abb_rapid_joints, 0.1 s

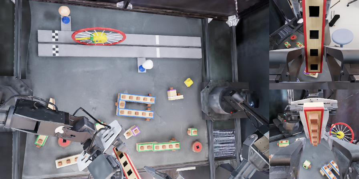R joints 47 29 -22 -87 90 84, -210 32 328, 69 72 -8, 71 -66 24, 42. L joints -12 -21 34 -58 25 82, -160 76 294, -53 -73 -43, -70 67 -26, 31. Camera -4 197 870, 7 -27 -96, -2 -96 27
T_ROB_R: MoveAbsJ [46.8,28.8,-21.6,-86.6,89.9,83.8], vmax, fine, tool0;
T_ROB_R: g_MoveTo 42.2;
T_ROB_L: MoveAbsJ [-12.0,-21.0,34.4,-57.5,25.2,82.0], vmax, fine, tool0;
T_ROB_L: g_MoveTo 31.1;

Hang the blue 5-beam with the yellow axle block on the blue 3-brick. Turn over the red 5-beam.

T_ROB_R: MoveAbsJ [46.4,30.0,-22.3,-87.7,90.0,84.3], vmax, fine, tool0;
T_ROB_R: g_MoveTo 42.6;
T_ROB_L: g_MoveTo 0.0;
